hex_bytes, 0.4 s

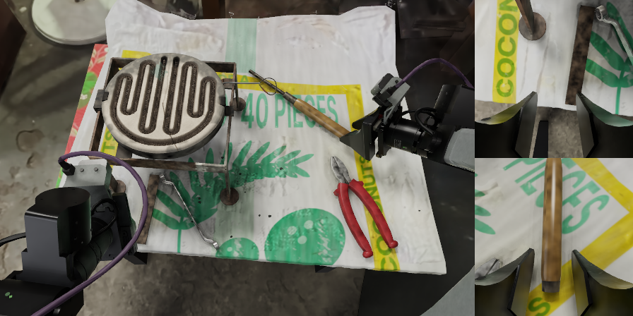R 257 611 368, -69 44 58, 65 1 76, 43. L -198 586 155, 1 71 70, 100 -6 4, 45. Camera 646, 2 90 44, 100 -2 0

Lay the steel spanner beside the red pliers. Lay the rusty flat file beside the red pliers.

82C7F77ED8038007FA7EC76188781678D84989A7F4
